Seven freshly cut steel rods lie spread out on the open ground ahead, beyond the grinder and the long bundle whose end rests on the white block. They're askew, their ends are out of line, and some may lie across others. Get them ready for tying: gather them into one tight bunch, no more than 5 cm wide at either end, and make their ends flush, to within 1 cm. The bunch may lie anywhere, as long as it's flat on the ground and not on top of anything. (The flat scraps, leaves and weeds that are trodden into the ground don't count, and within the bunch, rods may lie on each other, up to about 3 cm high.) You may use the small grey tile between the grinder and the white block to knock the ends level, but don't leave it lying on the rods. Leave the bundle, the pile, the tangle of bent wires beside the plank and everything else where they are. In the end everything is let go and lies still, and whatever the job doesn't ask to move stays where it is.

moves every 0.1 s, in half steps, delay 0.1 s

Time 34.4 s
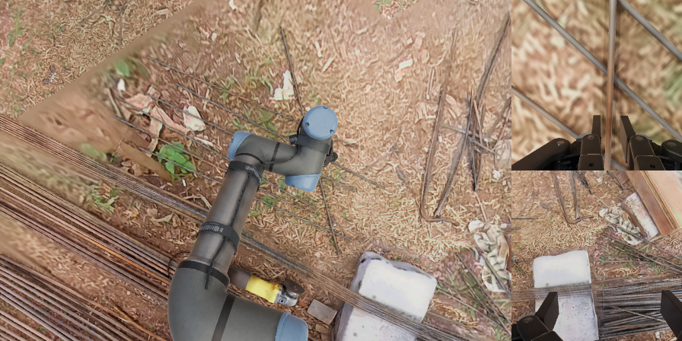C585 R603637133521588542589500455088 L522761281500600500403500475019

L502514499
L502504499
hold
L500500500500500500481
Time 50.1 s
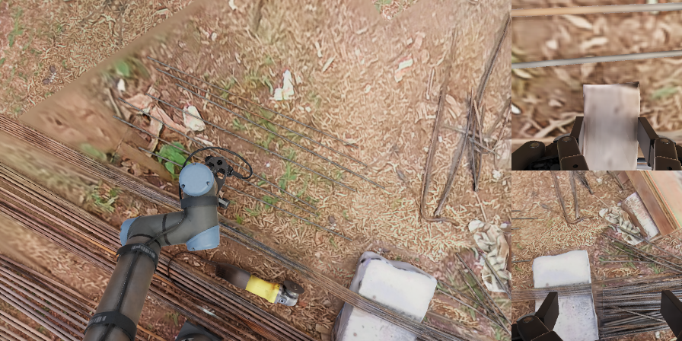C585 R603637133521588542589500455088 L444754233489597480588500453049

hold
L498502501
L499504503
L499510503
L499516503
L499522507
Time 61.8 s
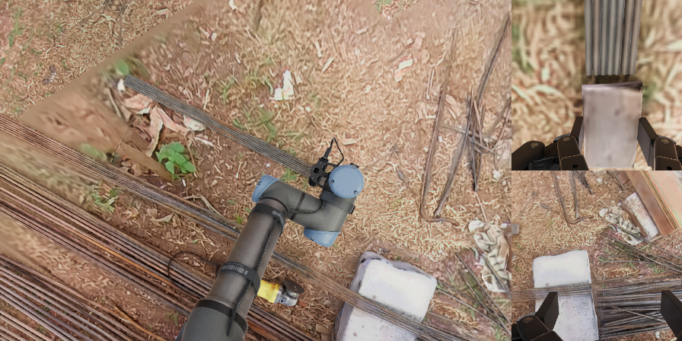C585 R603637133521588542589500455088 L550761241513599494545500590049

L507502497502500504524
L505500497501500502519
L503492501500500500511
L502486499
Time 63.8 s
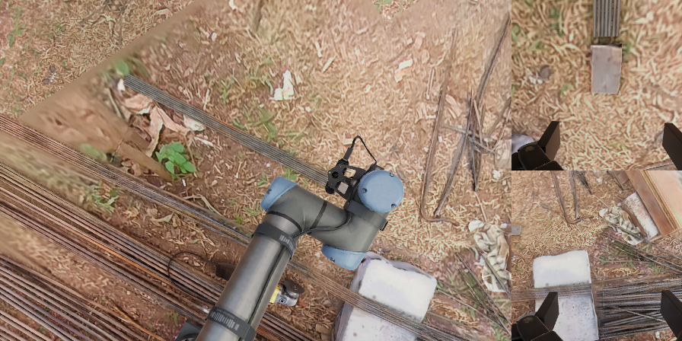C585 R603637133521588542589500455088 L554726239511599494544500590088

hold
hold
hold
hold
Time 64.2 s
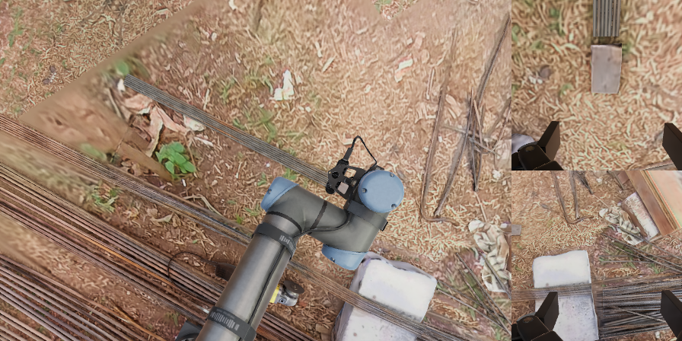C585 R603637133521588542589500455088 L554726239511599494544500590088

hold
hold
hold
hold
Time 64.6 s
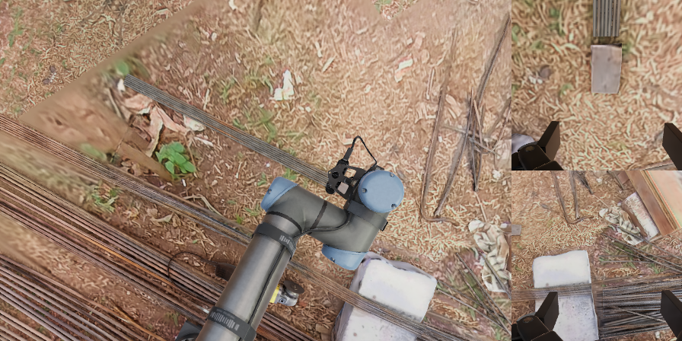C585 R603637133521588542589500455088 L554726239511599494544500590088

done
